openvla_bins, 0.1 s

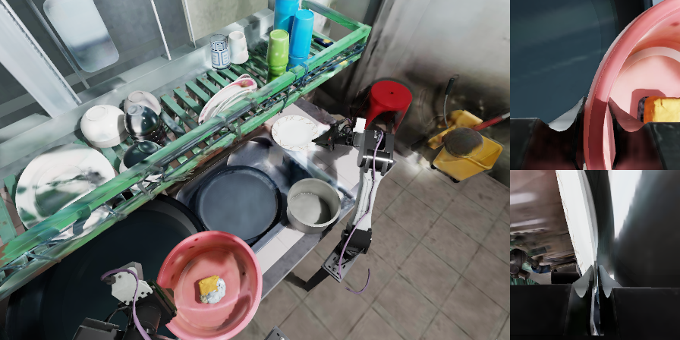R 282 -137 1210, -84 -20 50, 28 64 72, 3. L -221 303 631, -13 -27 95, 90 -45 -1, 20. Camera 966, 0 -54 -84

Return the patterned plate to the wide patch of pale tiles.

128 128 128 129 128 127 0 128 128 128 128 128 128 0
